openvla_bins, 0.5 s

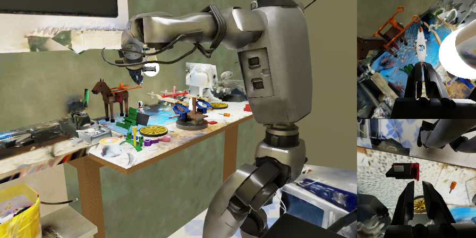R 277 -91 1123, -3 97 26, -52 21 -83, 14. L -125 -119 910, -1 49 87, 100 -4 3, 4. Camera 302, 0 -96 -29

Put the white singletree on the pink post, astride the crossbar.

128 128 128 128 128 128 47 146 124 140 129 170 147 0
